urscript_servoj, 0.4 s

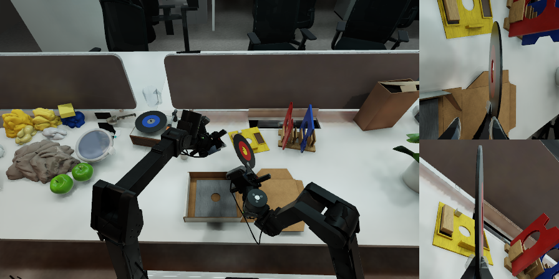R joints 47 123 46 77 49 -43, 406 -47 124, 100 -1 0, -1 -76 65, 3. L joints -21 104 91 -33 27 -40, 435 56 204, 39 -65 -66, 1 -71 70, 22. Camera -66 76 819, 66 3 -75, 2 -100 -2
servoj([0.8207, 2.1448, 0.8011, 1.3424, 0.8532, -0.7443]) # right
rq_move(247) # right
servoj([-0.3600, 1.8179, 1.5908, -0.5771, 0.4731, -0.7034]) # left
rq_move(189) # left

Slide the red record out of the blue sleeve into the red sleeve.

servoj([0.8436, 2.1693, 0.8513, 1.3139, 0.8639, -0.7969]) # right
rq_move(255) # right
